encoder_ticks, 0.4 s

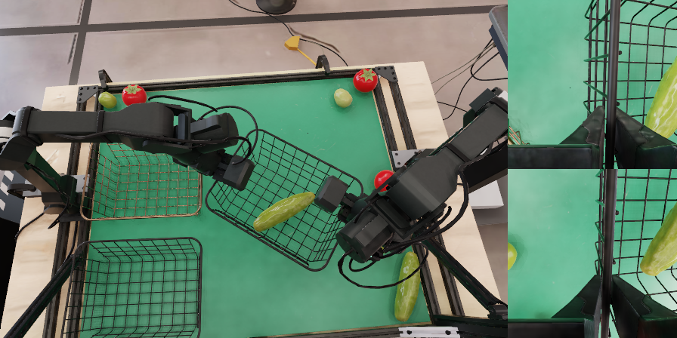R joints 35 91 87 -84 11 -20, -134 -211 192, 14 16 -98, 56 80 21, 6. L joints -1 104 94 -57 1 -59, -8 34 183, -1 -42 -91, -53 -77 36, 3. Camera -278 -10 867, 37 -2 -93, -8 -100 -1
2442,3086,3041,1093,2178,1821,6,2040,3226,3122,1397,2054,1380,3

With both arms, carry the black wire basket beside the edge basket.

2494,3098,3052,1100,2175,1790,0,1924,3226,3128,1383,1975,1199,0
